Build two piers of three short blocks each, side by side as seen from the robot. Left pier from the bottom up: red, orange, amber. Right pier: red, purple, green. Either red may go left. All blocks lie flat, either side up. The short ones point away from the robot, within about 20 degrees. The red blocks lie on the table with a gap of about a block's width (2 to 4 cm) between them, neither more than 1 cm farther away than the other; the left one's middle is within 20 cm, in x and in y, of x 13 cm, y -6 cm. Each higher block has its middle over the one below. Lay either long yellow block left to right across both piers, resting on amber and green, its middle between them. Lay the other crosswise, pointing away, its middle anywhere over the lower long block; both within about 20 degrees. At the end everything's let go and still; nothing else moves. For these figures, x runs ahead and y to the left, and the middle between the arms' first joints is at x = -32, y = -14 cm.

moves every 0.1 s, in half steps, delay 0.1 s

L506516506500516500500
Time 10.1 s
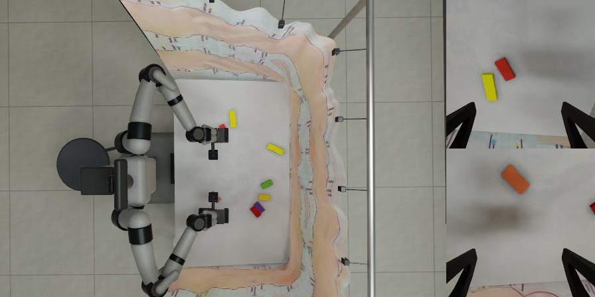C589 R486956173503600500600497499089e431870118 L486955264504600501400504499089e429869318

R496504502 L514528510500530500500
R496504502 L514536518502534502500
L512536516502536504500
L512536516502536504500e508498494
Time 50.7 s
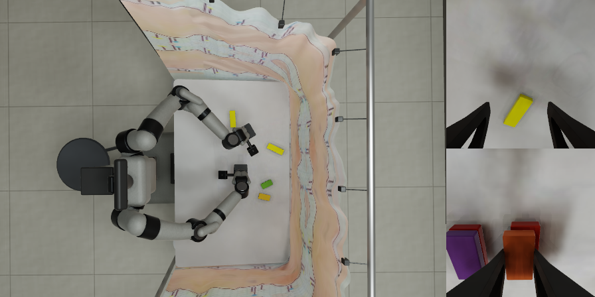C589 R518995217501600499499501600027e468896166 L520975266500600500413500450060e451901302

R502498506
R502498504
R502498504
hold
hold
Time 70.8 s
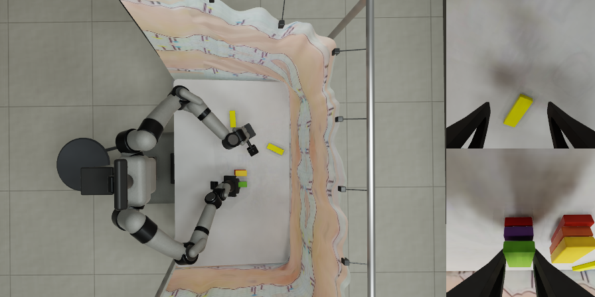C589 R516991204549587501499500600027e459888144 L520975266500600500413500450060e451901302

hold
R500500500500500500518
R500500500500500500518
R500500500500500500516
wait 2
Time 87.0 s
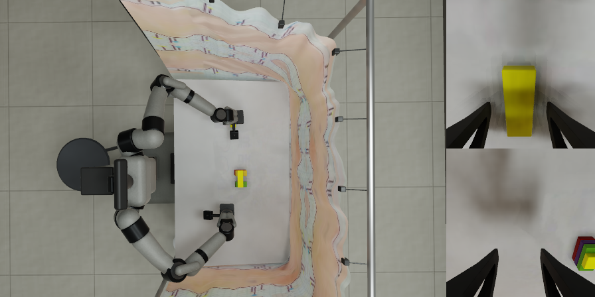C589 R501975172501600500499500600043e450868133 L508998288500600500400500495044e433907315

L500498498500500500460
L500498500500500500473
L500498500500500500473
L500500500500500500473
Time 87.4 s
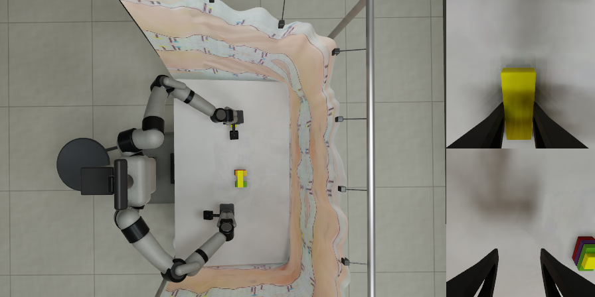C589 R501975172501600500499500600043e450868133 L508998288500600500400500495028e433906315

L500484502
L500468500
L500452486500516502490
L504444478502530502490
L508440456502540500490
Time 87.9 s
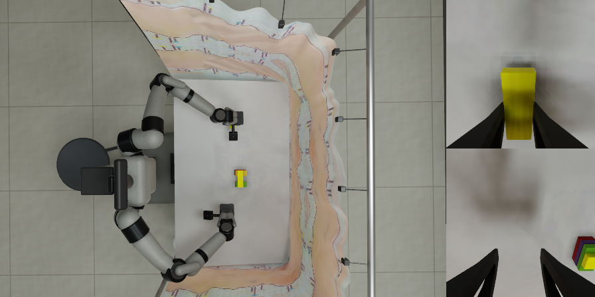C589 R501975172501600500499500600043e450868133 L508991284499600499400499506028e433903316

L508442444502540500490
L506464464500522500490
L506484490
hold
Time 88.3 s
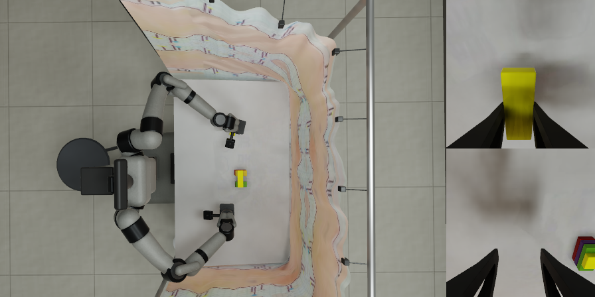C589 R501975172501600500499500600043e450868133 L510983277501600500403501523028e435899316

hold
hold
L500494478500514502490
L502490454500528502490
L510486434500536498490
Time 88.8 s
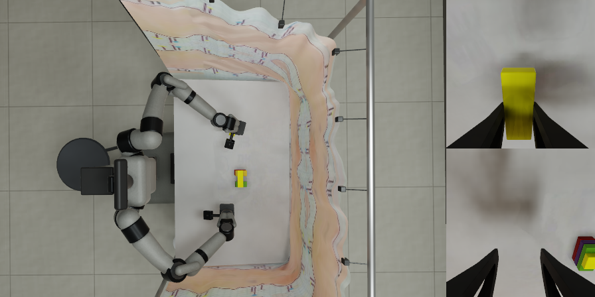C589 R501975172501600500499500600043e450868133 L509983273499600500405499532028e436900315

L512486432500538498490
L510490432500538500490
L512492434500536500490
L512494432500538500490
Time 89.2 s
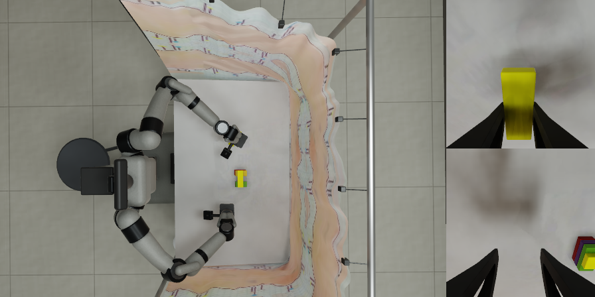C589 R501975172501600500499500600043e450868133 L511981259499600500417500556028e441902311

L510494432500538500490
L510494430500538498490
L510492430500538498490
L510492432500536500490e540496462
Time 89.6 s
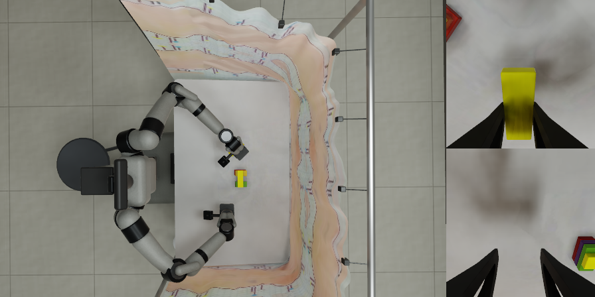C589 R501975172501600500499500600043e450868133 L513981246500600500435500576028e447905304

L512494432500536500490e542492458
L516492430498538498490
L517492426498538496490
L512494428498538498490
